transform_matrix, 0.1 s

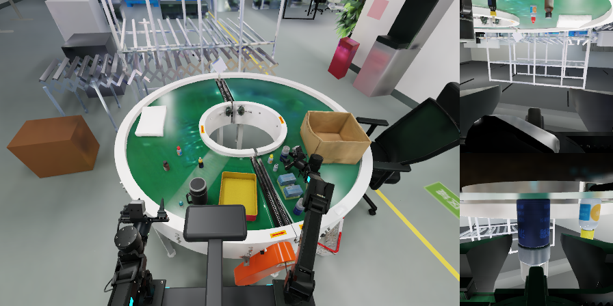R 659 -366 46, 80 58 -17, -58 81 1, 61. L 266 267 200, 100 1 -5, -1 100 -2, 82. Camera -124 -8 870, 69 -3 -72, -1 -100 3
right matrix: -0.148 -0.583 0.799 0.659 -0.093 0.813 0.575 -0.366 -0.985 0.011 -0.174 0.046; gripper: 0.061
left matrix: -0.053 -0.011 0.999 0.266 -0.016 1.000 0.010 0.267 -0.998 -0.016 -0.054 0.200; gripper: 0.082

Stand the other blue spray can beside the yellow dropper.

right matrix: -0.171 -0.569 0.804 0.644 -0.070 0.821 0.566 -0.376 -0.983 0.041 -0.180 0.074; gripper: 0.062
left matrix: -0.052 -0.011 0.999 0.266 -0.015 1.000 0.010 0.267 -0.999 -0.014 -0.052 0.200; gripper: 0.083
